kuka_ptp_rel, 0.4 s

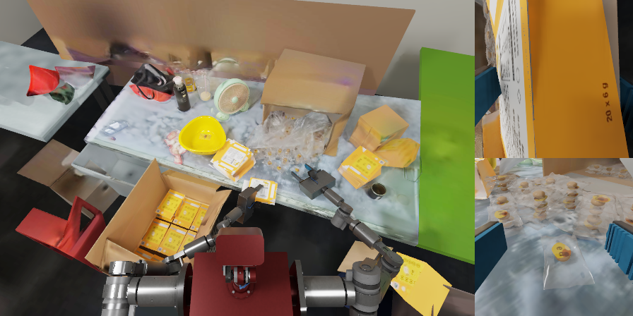R joints 135 -51 23 72 7 1 -127, 600 -291 43, 81 51 -29, 53 -85 -1, 74. L joints -100 -108 154 -79 34 47 40, 488 -84 12, 70 -53 -47, -47 14 -87, 74. Camera -148 -14 1264, 56 2 -83, 0 -100 -3

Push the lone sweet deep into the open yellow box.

R: PTP_REL {A1 3.35, A2 0.64, A3 -5.01, A4 -3.11, A5 1.46, A6 4.67, A7 1.02}
